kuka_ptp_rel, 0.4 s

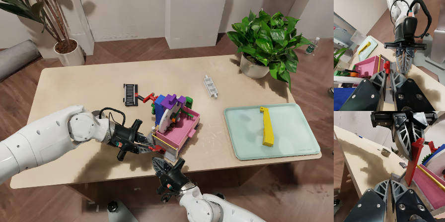R joints -87 -53 29 -103 -4 6 -21, 360 42 34, 76 60 -26, 64 -60 49, 0. L joints 14 -37 15 -90 -17 -34 -38, 382 56 109, -10 -78 -61, -68 50 -53, 5. Camera 83 16 816, 53 -2 -85, -5 -100 0

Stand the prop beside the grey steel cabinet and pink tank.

L: PTP_REL {A1 1.17, A2 -1.52, A3 0.36, A4 2.19, A5 0.54, A6 -0.65, A7 0.83}
L: GRIP(0.0)
